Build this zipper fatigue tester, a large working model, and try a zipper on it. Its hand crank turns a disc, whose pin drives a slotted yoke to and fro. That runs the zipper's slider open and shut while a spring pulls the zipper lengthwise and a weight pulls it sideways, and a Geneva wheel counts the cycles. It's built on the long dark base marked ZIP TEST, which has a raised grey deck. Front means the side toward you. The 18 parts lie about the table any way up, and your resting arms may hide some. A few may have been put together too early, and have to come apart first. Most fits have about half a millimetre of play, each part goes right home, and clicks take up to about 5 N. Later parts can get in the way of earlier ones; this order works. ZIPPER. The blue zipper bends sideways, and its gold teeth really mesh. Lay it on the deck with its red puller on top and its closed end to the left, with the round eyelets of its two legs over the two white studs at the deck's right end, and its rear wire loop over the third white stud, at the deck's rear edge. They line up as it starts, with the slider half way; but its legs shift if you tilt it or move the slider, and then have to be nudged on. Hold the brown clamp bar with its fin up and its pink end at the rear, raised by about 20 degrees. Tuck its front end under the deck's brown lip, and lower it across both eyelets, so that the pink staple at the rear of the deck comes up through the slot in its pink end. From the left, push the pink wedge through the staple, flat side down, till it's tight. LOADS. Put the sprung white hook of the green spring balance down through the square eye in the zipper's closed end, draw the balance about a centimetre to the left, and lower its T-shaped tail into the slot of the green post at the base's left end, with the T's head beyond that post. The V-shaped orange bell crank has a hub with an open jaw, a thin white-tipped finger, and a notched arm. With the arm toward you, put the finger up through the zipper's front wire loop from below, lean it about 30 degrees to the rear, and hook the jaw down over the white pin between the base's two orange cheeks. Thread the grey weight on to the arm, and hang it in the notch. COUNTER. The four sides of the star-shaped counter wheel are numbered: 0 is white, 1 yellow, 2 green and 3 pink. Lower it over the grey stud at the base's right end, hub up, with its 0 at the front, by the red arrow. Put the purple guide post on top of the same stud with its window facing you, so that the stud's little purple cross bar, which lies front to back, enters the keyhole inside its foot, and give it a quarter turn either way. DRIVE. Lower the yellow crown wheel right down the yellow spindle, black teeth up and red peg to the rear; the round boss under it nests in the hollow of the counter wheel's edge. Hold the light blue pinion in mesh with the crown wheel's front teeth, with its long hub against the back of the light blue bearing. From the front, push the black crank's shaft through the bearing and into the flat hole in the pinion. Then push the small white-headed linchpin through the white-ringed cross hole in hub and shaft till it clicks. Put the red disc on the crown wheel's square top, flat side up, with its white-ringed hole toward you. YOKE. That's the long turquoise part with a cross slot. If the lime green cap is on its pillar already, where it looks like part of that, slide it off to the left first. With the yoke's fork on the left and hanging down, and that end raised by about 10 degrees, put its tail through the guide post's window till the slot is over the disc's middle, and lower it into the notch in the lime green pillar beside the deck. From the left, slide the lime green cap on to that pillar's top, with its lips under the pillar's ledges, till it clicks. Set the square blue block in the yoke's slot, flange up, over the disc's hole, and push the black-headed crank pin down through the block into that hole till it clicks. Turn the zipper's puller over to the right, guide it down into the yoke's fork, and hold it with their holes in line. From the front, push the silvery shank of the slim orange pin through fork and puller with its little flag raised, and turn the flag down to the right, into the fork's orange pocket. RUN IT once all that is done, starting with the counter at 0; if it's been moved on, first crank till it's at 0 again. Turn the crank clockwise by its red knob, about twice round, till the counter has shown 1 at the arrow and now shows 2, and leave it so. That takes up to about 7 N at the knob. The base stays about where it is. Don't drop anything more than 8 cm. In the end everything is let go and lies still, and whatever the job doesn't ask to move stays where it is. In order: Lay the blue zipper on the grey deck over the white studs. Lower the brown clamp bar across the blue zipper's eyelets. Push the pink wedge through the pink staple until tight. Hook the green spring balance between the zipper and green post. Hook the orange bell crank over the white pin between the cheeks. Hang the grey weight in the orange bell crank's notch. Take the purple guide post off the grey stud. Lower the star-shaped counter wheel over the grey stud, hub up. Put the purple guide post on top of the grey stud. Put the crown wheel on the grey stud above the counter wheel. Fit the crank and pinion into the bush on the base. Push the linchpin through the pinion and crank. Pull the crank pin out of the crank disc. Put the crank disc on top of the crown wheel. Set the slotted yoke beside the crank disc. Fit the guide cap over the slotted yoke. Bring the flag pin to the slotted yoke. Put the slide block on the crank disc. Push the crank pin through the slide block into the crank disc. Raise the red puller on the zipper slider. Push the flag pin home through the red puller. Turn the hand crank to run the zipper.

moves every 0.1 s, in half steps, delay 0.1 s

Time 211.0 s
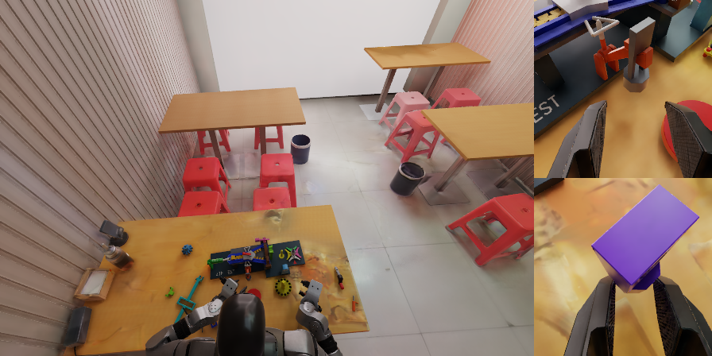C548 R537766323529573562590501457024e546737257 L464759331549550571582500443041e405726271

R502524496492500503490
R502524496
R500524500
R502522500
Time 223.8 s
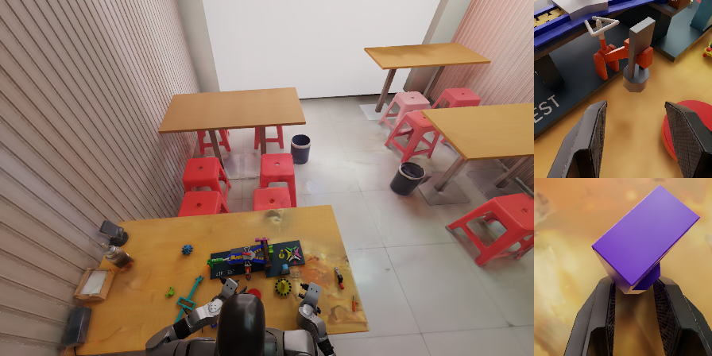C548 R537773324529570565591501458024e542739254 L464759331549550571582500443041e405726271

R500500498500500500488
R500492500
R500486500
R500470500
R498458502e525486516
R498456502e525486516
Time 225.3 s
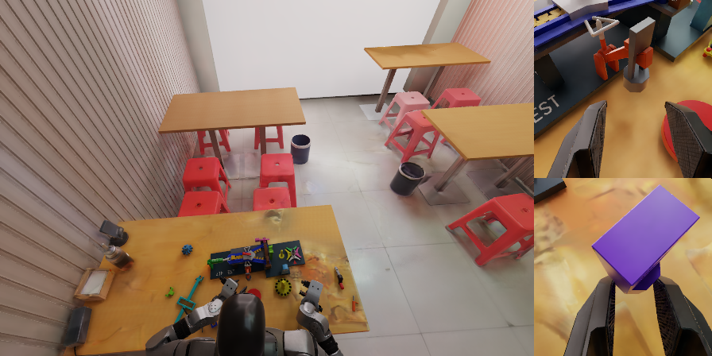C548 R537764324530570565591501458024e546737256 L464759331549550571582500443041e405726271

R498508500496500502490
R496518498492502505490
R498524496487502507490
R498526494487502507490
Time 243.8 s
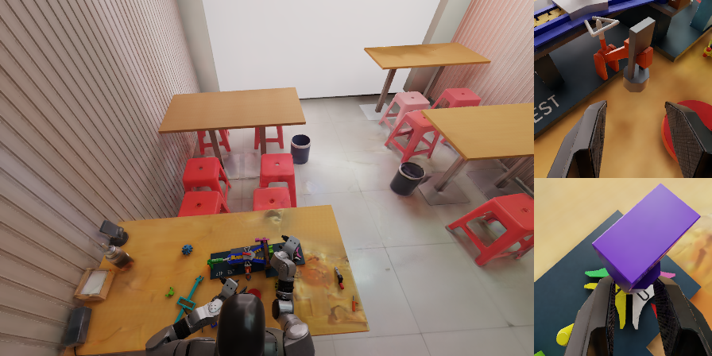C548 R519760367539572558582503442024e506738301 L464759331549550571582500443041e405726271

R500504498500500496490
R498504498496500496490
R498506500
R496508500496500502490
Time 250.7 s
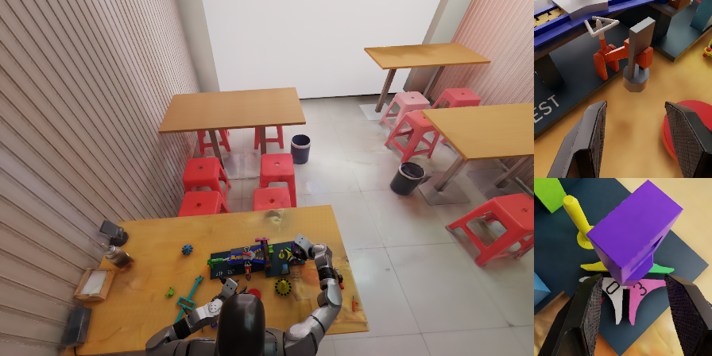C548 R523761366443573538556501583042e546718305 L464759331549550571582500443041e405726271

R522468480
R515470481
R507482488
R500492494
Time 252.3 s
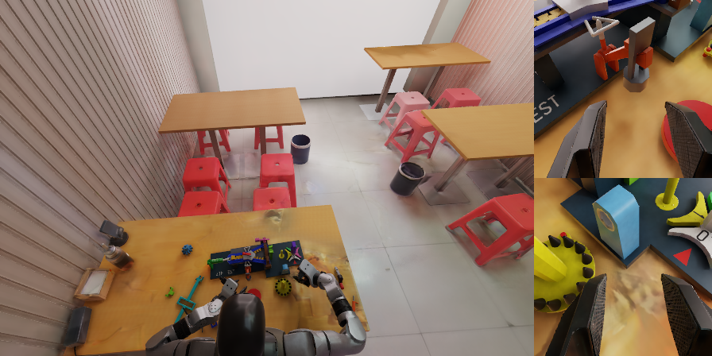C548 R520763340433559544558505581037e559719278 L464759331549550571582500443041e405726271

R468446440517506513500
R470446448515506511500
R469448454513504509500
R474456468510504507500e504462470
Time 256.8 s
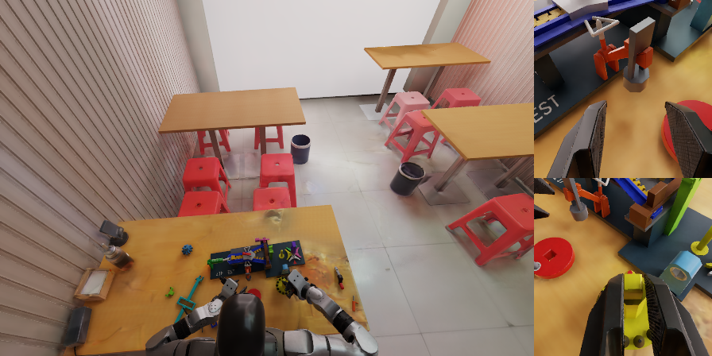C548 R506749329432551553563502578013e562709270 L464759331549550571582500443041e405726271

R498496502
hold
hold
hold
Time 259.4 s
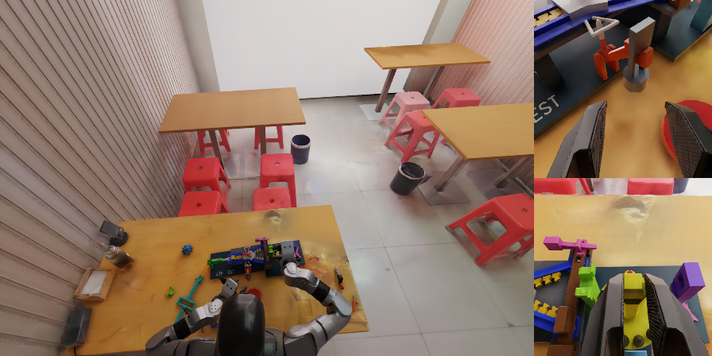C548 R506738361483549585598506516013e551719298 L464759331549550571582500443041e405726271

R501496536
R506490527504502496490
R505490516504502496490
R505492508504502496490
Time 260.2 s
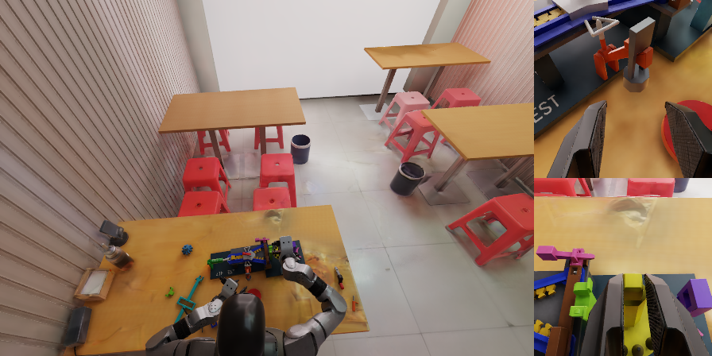C548 R505739365483550585599506516013e548721300 L464759331549550571582500443041e405726271

R506492506
R506492506
R506492504
R504492504
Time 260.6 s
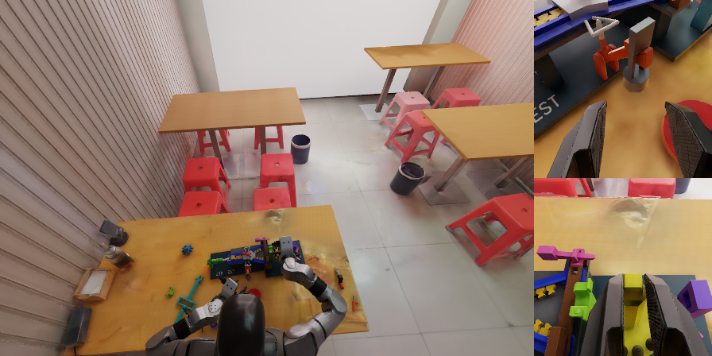C548 R505739366483550585598506517013e548721300 L464759331549550571582500443041e405726271

R506484502
R508476501
R506476502510502499490
R490488499514498499490
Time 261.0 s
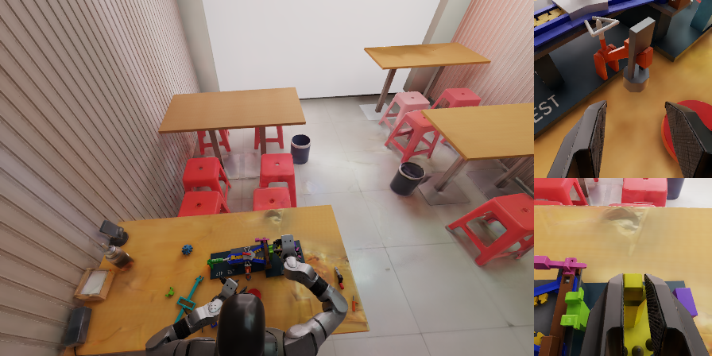C548 R507736367486547587599504514013e549720300 L464759331549550571582500443041e405726271

R490496503522498498490
R492500503524498498490
R492506499516498497490
R490506499508496499490
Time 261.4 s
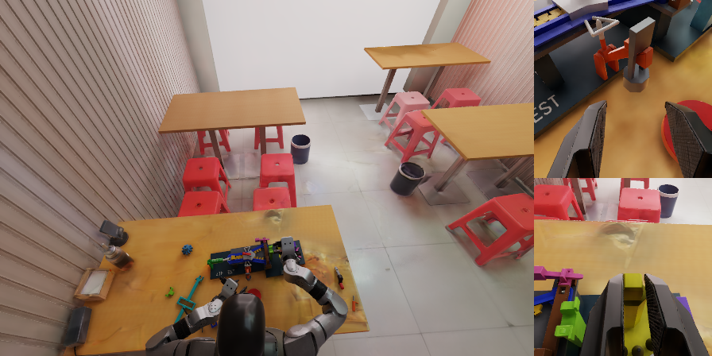C548 R507735368488536592599500513013e549722298 L464759331549550571582500443041e405726271

R488508497
R490510495
R492508495
R492508495
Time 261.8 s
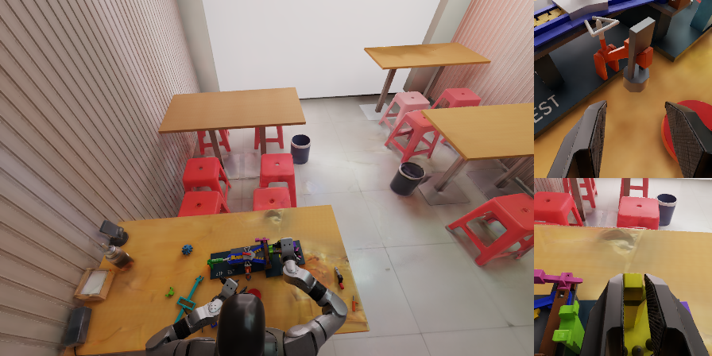C548 R507735368487533593599499514013e549723298 L464759331549550571582500443041e405726271

R492508495
R494506496
R494504496
R496504498
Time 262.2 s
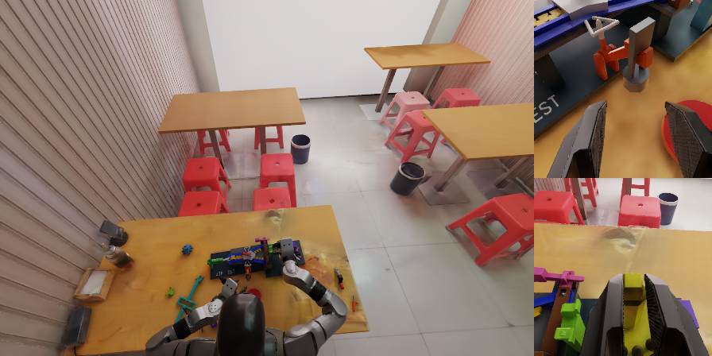C548 R507736368487534593599499514013e549723298 L464759331549550571582500443041e405726271

R496502498
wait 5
R498502498
R498504496498500502490
R498506496
R498506496
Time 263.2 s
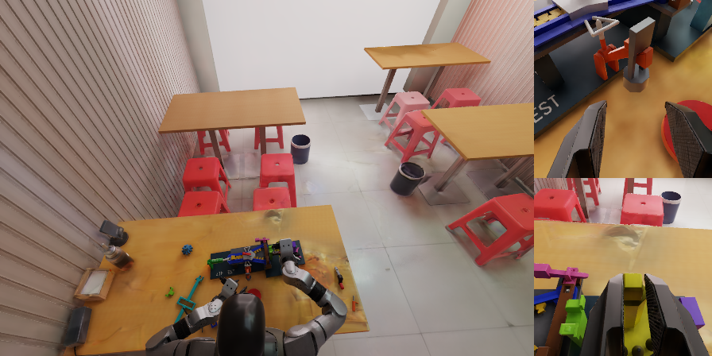C548 R506737367485535593599500516013e549724298 L464759331549550571582500443041e405726271

R498506496500500502490
R496506496
hold
hold
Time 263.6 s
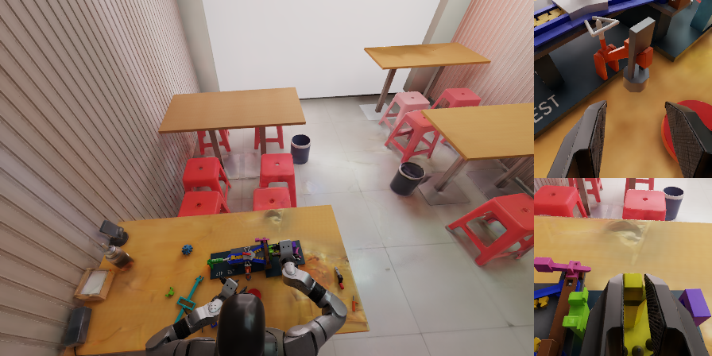C548 R505738366485536592599501516013e549724297 L464759331549550571582500443041e405726271

hold
hold
R502502502
R502504500
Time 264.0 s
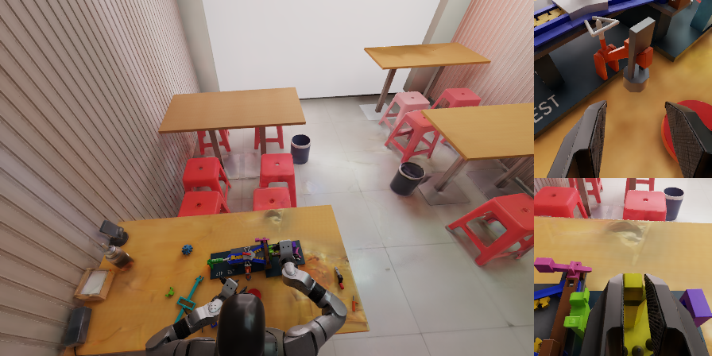C548 R505738366485536592599502516013e549725297 L464759331549550571582500443041e405726271

R502506500
R502506500
R502506502
R502506502
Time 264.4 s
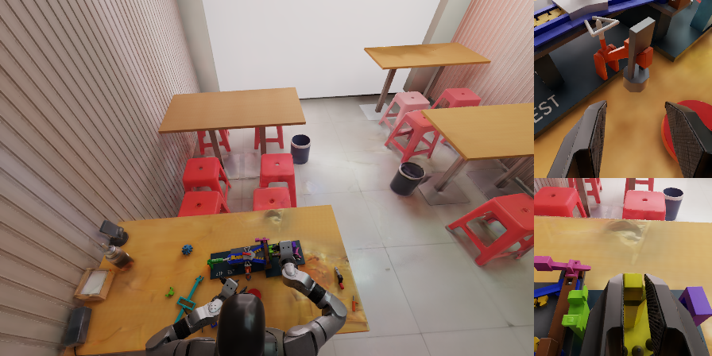C548 R505739366485535592599501516013e549725297 L464759331549550571582500443041e405726271

R502508500
R500508500
R500512500
R500514500
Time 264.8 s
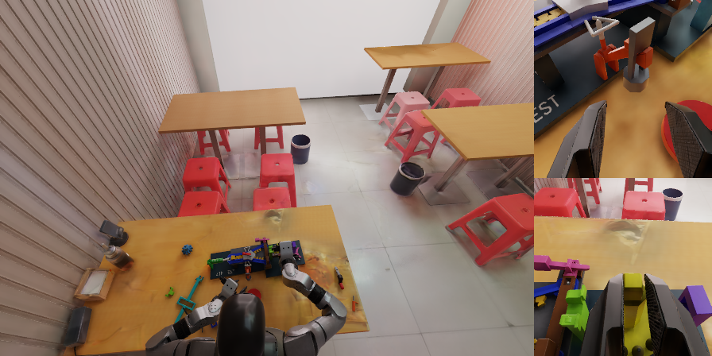C548 R505740366485535593599501515013e549726296 L464759331549550571582500443041e405726271

R500518500
R500514500
R500514500
R500514500
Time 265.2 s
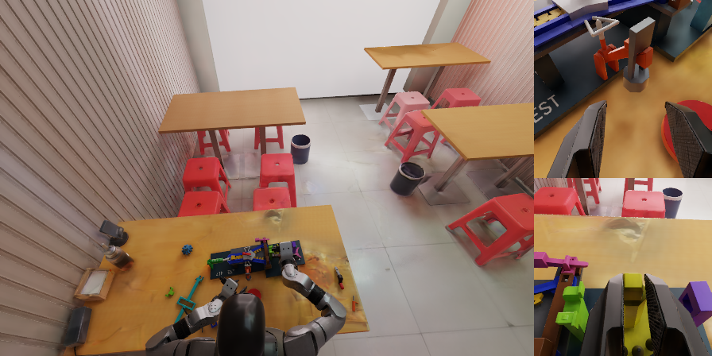C548 R505741366485535593599501515013e548726296 L464759331549550571582500443041e405726271

R500516500
R500512500
R500512500
R500514500
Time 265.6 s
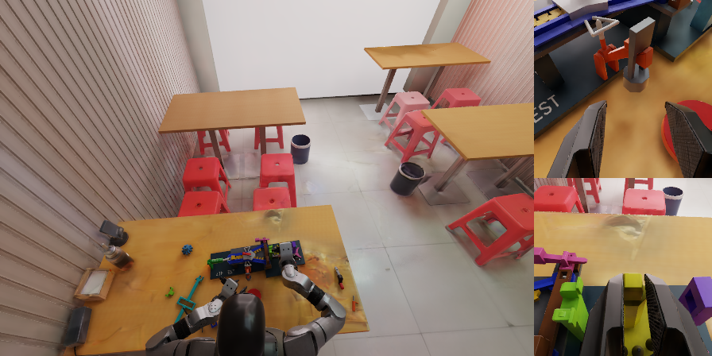C548 R505743366485535593599501515013e548727296 L464759331549550571582500443041e405726271

R500516500
R500512500
R500512498
R500512500
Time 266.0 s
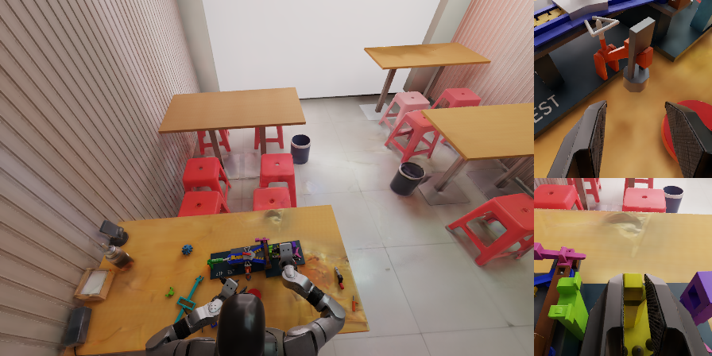C548 R505745366485535593599502515013e548728295 L464759331549550571582500443041e405726271

R498516500
R500512500
R500512500
R500512498
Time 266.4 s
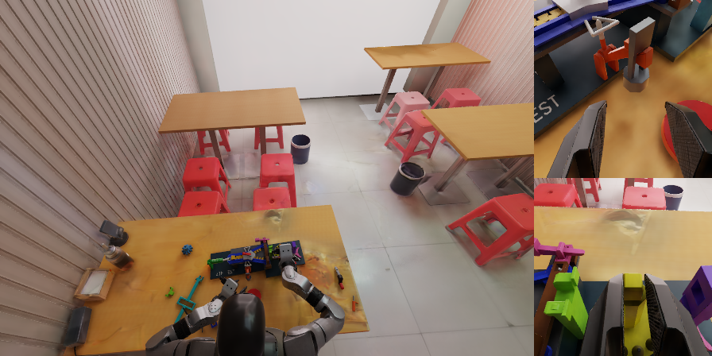C548 R505747366485535593599501515013e547729295 L464759331549550571582500443041e405726271

R500514500
R498512500
R498514500
R500514498
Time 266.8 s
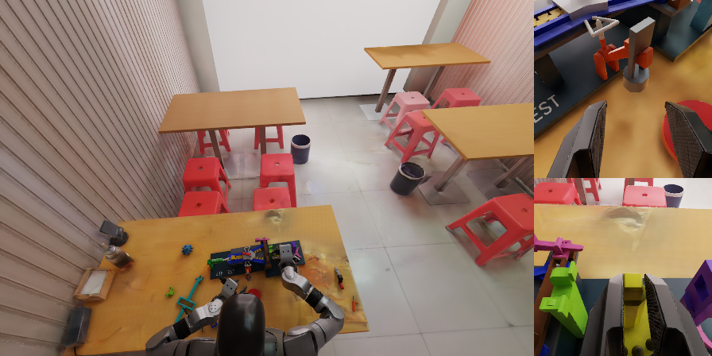C548 R505748366486535593599501515013e547730294 L464759331549550571582500443041e405726271

R500514498
R498510500
R498514500
R498514500
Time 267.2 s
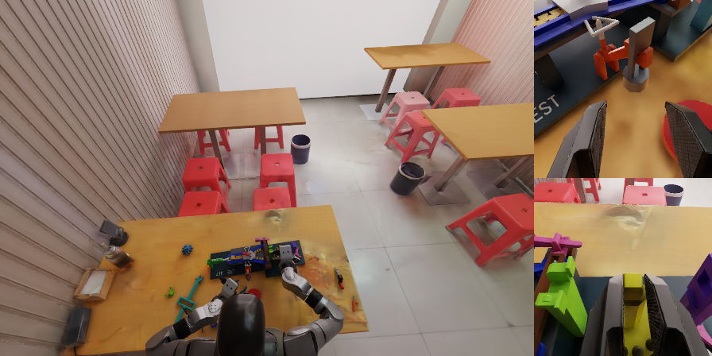C548 R505750366486535593599501515013e547730294 L464759331549550571582500443041e405726271

R500514498
R500514498
R498514500
R498518500
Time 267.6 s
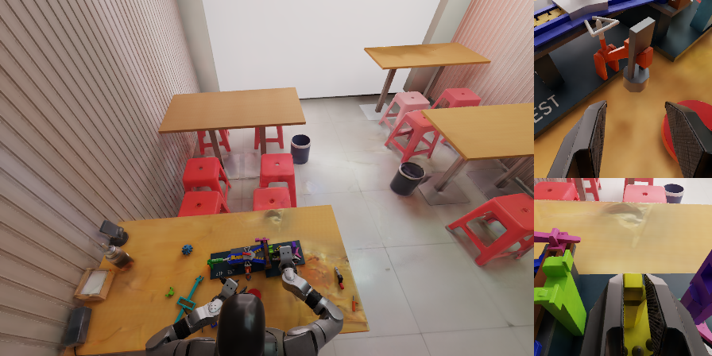C548 R505752366485535593599502515013e546731293 L464759331549550571582500443041e405726271

R500516498498498500490
R500514496496498500490
R498510496
R498510496
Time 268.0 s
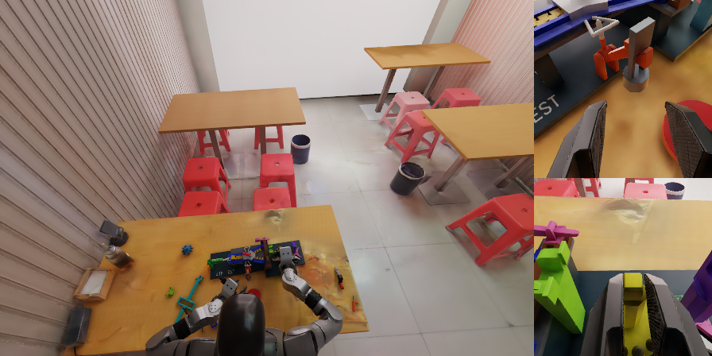C548 R505753366485535593599502515013e546732293 L464759331549550571582500443041e405726271

R498510496
R500510496
R498510496
R500508496
R500508498
R500508498
R500508498
R500506498
R500506498
R500502498500500500490
R500496500
R500496500
hold
R500496500502500502519
R500496500502500502519
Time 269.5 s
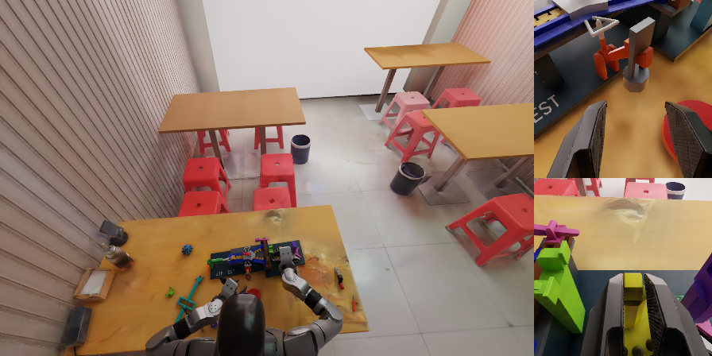C548 R505753366485536592599501516015e546731293 L464759331549550571582500443041e405726271

R500494502502500502514
R500488504
R500490504
R500490504
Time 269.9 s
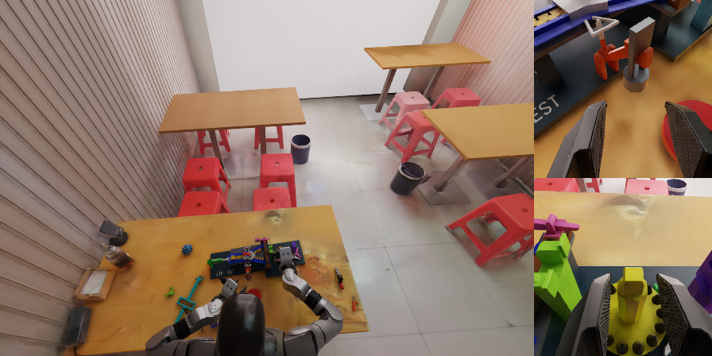C548 R505754366485536592599502516030e546731293 L464759331549550571582500443041e405726271

R500494502
R500494494
R503492486
R506490470
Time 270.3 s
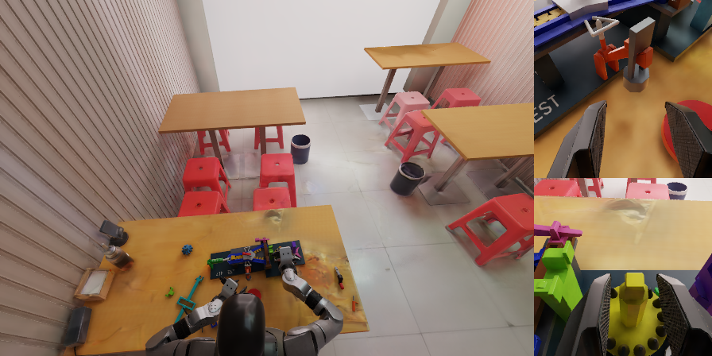C548 R505753366484535592599502516030e547731293 L464759331549550571582500443041e405726271

R507488460
R505484458
R503484460
R500490476
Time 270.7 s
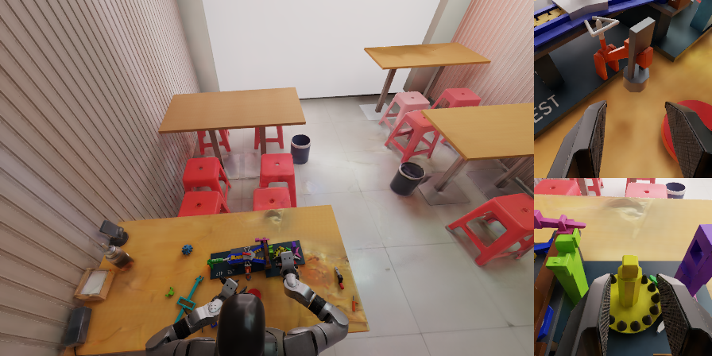C548 R507750359484535592599502516030e550730289 L464759331549550571582500443041e405726271

R499496488
hold
R502504498
R502506498
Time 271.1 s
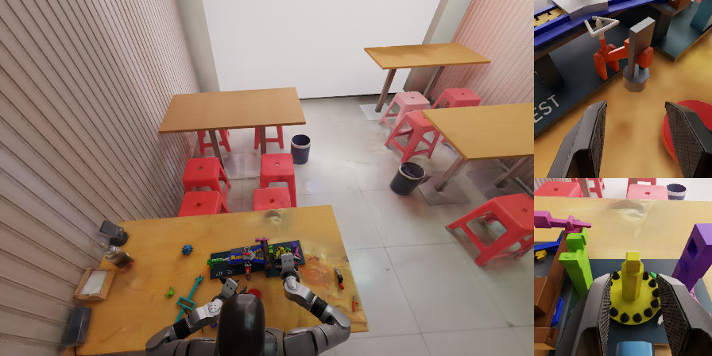C548 R506749357484534592599502517030e551729288 L464759331549550571582500443041e405726271

R504506498
R502504498
hold
hold
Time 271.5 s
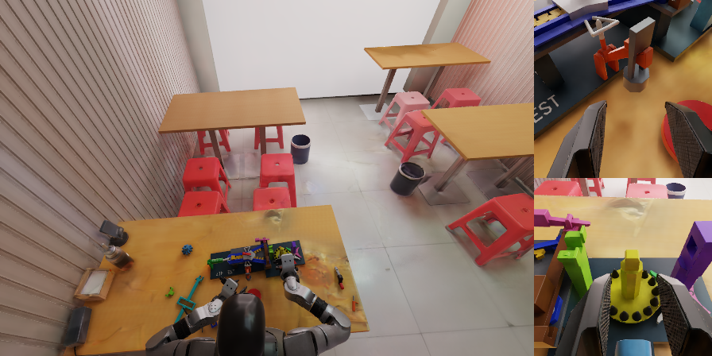C548 R506749357484535592599502516030e551729288 L464759331549550571582500443041e405726271

hold
hold
R521502484500502500512 L476502494500490500500
R540502469498502500512 L453504488498480500500
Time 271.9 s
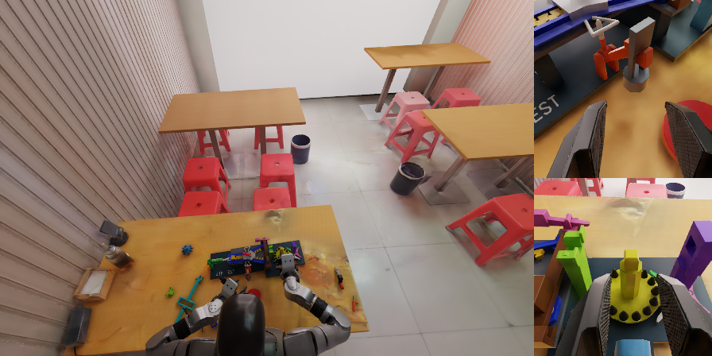C548 R507750357485535592599502516033e552728286 L463759331549550571583500444041e404726270

R577506466496504502506 L411504507498460500500
R598510471494504504500 L383500531500448500500
R616516474490504501500 L364502550498440500500
R618516477490504501500 L359502558498440500500
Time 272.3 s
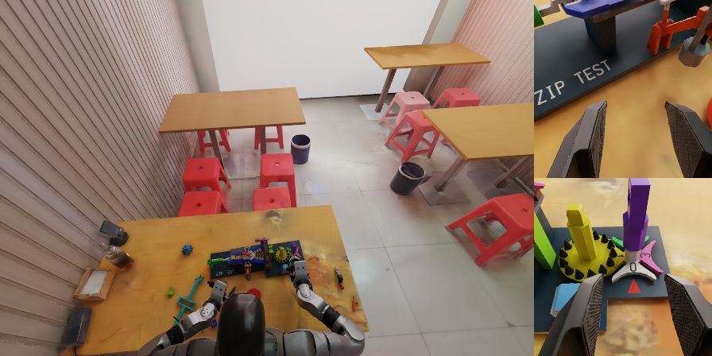C548 R523755349488543590599501512042e559720277 L447761332530553579594500465041e402721265

R616512472490504501500 L359504562496440500500
R614508470490504499500 L355508561496440500500
R609502468492502499500 L357508566496440500500
R605498468492504499500 L359512566494440500500
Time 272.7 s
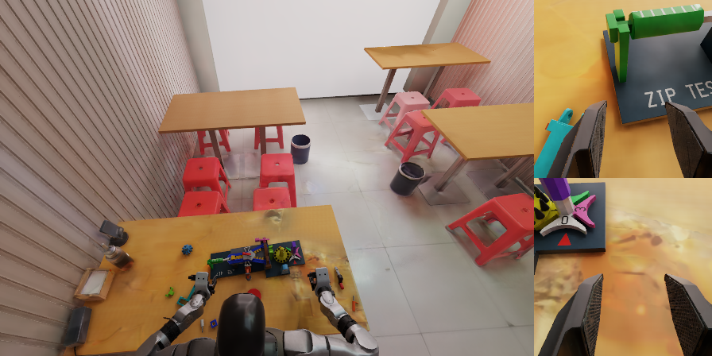C548 R544760341491553584599501510042e562707269 L423763342501555584600499499041e402720266

R601494465492504499500 L367512564494446502500
R599490465490504499500 L373514561492450501500
R590492475492502499500 L396512552492460501500
R585496486492502497500 L417514544492468501500
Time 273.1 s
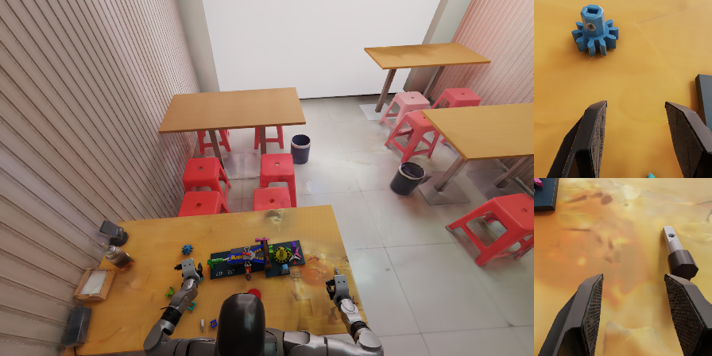C548 R561762332491561579600502509042e562698267 L403763355476556579596499530041e404724274

R558502496494502498500 L444512530494480502500
R536512495494504498500 L462508523496488504500
R519512493494504500500 L477502512498494504500
R515512489494504498500 L487498507
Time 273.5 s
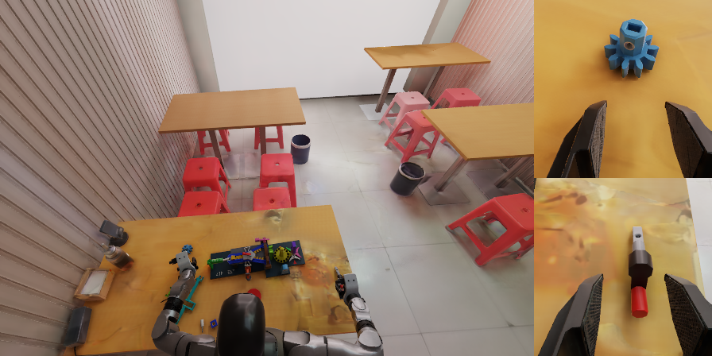C548 R568761333491562578599502510042e562698268 L394766361467559574591500541041e407726281

R513510489494504498500 L492496501
R513506493 L496494504
R511504493 L496492504
R511504493 L496492504
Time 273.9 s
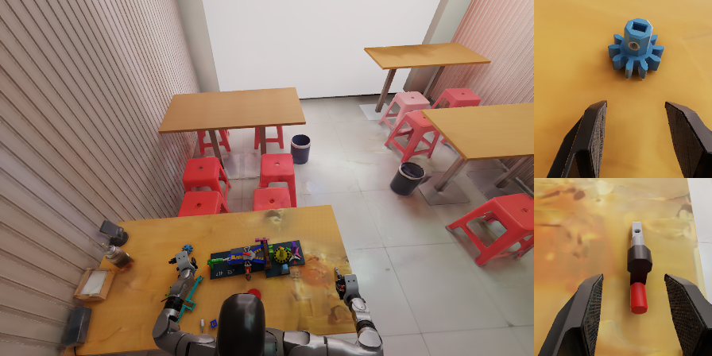C548 R568762332491563577600502510042e562698268 L394766361467559573591500541041e407726282

R510502497 L496494504
R506498500 L496494504
L498496502
hold
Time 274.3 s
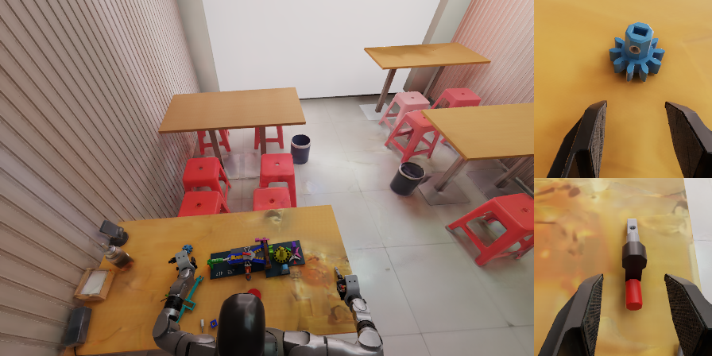C548 R569762331493564577600502508042e562698268 L393766361466559573591501541041e407726282

hold
hold
hold
R501508514502500498491 L495508514500500502487
R502518524502500498491 L492516525502500502487
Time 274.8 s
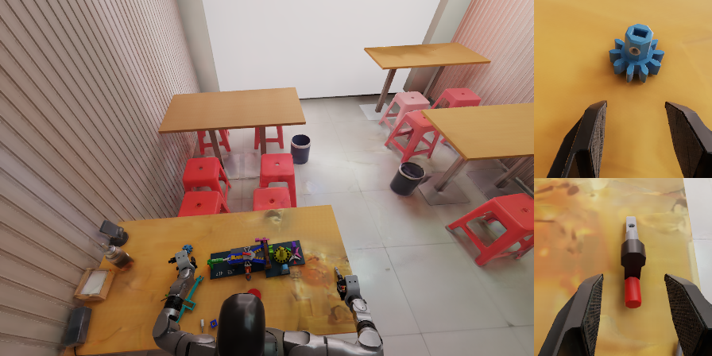C548 R569762332493563577600502508040e562699268 L393765361466559574591500541038e408726283

R504534522498500498495 L486528531500500502493
R505548512490500497500 L480534529
R503546512490500497500 L478532526
R503542512490500495500 L480532521
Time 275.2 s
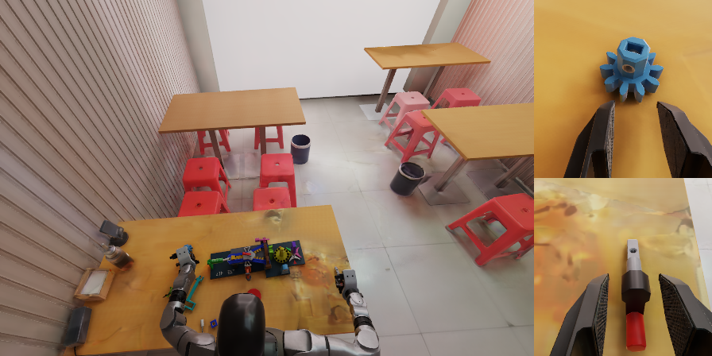C548 R568764339492560580600503508033e563706270 L392768368467557575591500541029e411727289

R504530502492498495500 L487522509
R504518496494498496500 L492514501
R502508494 L498506500
R498504498 L502504502
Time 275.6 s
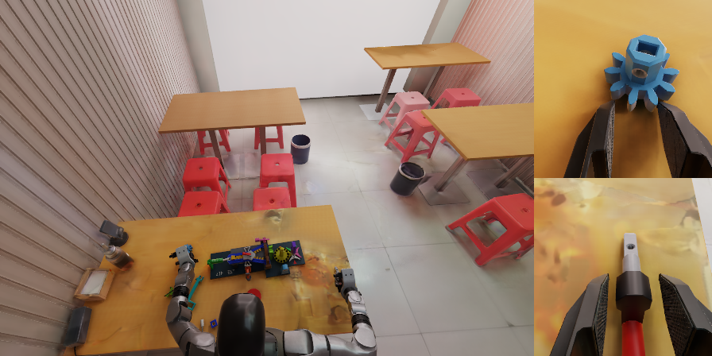C548 R569769341493562578600501508033e562710271 L389771370465558574591501542029e414727293

R498502500500498500475 L506504502498502500480
R498502500500498500475 L506502502498502500480
R498500500500498500488 L504502500500502500491
R498500500500500500489 L502502500500500500490
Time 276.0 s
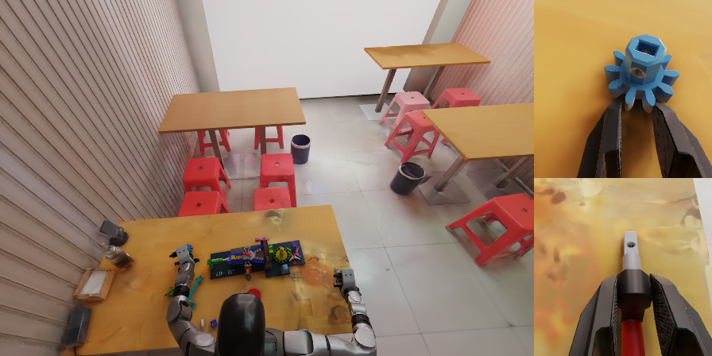C548 R569769340493562578600501508020e562710271 L389771370466558574591501542019e415727294

R498500500500500500489 L502502500500500500490
hold
R500494498 L502494498
R500486498 L502488494
